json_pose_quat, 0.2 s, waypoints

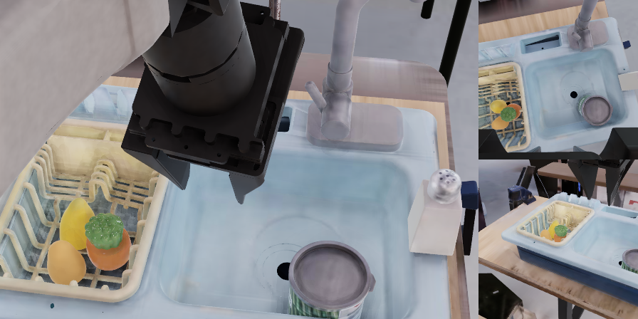R 320 -98 204, 41 -8 -91, -19 -98 0, 39. Camera -9 -156 603, 66 8 -75, 12 -99 0
{"arm": {"position": [0.320, -0.098, 0.204], "rotation": [0.023, 0.972, -0.092, 0.214], "gripper": 0.039}}

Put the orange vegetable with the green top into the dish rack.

{"done": true}
